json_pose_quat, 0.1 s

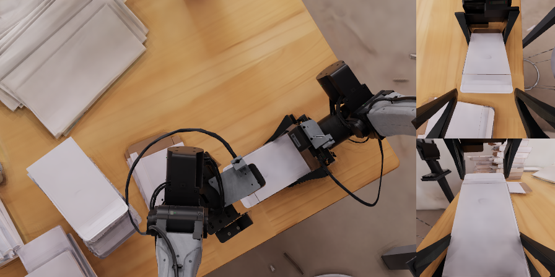R 314 -109 19, -1 95 -32, 100 0 -1, 86. L 315 7 79, 2 -55 -83, -100 -2 -1, 97. Camera 206 120 1264, 17 -11 -98, -52 -86 0
{"right": {"position": [0.314, -0.109, 0.019], "rotation": [0.417, -0.576, -0.573, -0.408], "gripper": 0.086}, "left": {"position": [0.315, 0.007, 0.079], "rotation": [0.199, 0.682, -0.671, 0.210], "gripper": 0.097}}

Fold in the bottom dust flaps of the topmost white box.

{"right": {"rotation": [0.417, -0.576, -0.572, -0.408], "gripper": 0.084}, "left": {"position": [0.314, 0.003, 0.078], "rotation": [0.206, 0.679, -0.672, 0.210], "gripper": 0.093}}
